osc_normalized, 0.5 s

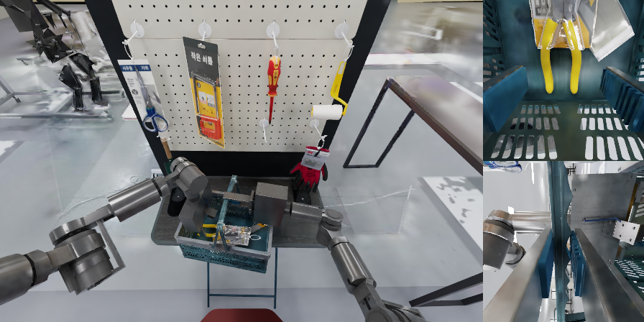R 419 38 306, 21 98 0, -1 0 -100, 13. L 432 127 128, -2 -11 -99, -98 21 -1, 67. Base. Camera 58 0 827, 71 0 -71, 0 -100 0

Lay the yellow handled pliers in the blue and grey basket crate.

[0.000, 0.000, 0.000, 0.000, 0.000, 0.000, 1.00, -0.001, 0.018, 0.184, -0.023, 0.001, -0.015, -0.80, 0.000, 0.000, 0.000]
